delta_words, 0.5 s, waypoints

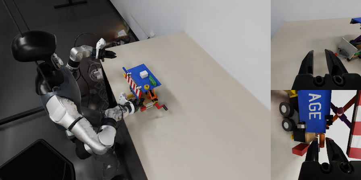R 42 705 508, 67 34 66, 30 -94 18, 14. L -123 627 795, 93 32 19, 20 0 -98, 22. Camera 792, 0 77 64, 100 0 0

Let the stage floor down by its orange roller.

R right 1 up 1 away 1 tipaway 0 close 14 L right 0 tipaway 0 close 1
